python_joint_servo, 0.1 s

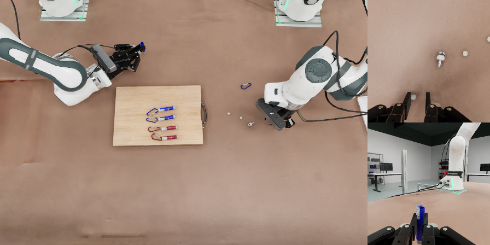R joints -37 65 53 -129 32 121 -144, 256 -145 87, -64 77 0, 77 64 -1, 13. L joints 29 32 -43 -129 38 151 8, 521 351 23, 5 -9 -99, -79 -61 2, 26. Camera 872 23 1030, -32 0 -95, -1 100 0
right.servo_j([-0.649, 1.132, 0.916, -2.253, 0.559, 2.117, -2.511])
right.gripper.move(0.013)
left.servo_j([0.501, 0.564, -0.744, -2.250, 0.668, 2.638, 0.141])
left.gripper.move(0.026)

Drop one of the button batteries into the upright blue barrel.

right.servo_j([-0.656, 1.138, 0.917, -2.255, 0.556, 2.119, -2.511])
right.gripper.move(0.000)
left.servo_j([0.491, 0.560, -0.701, -2.265, 0.701, 2.675, 0.100])
left.gripper.move(0.025)
